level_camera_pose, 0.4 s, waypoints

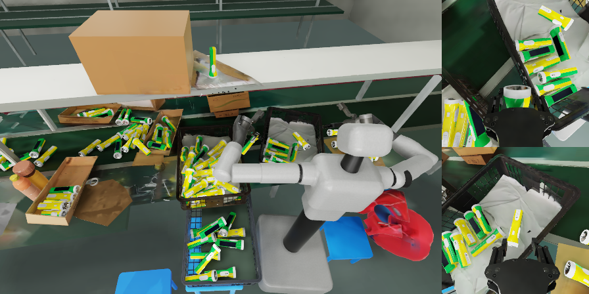R 707 976 1072, -51 67 55, 83 21 51, 50. L 236 980 978, 40 80 45, 78 -4 -62, 51. Camera 1195, 1 74 67, 100 -1 0
R677744518449567555583521551050 L559745495540580545578496438051

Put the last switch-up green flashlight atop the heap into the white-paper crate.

R677744518449567555583521551051 L599746493549577540577483438011
